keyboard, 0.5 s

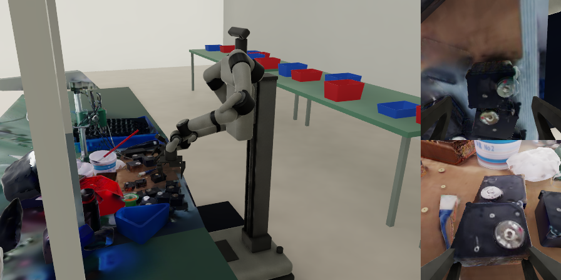R -299 777 1815, -78 42 -46, -51 1 86, 58. L -176 748 1558, 1 100 0, 100 -1 7, 81. Base. Camera 814, 0 34 94, 100 0 0

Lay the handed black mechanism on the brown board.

R> d3 f12 w1 x41 L> d2 f23 w2
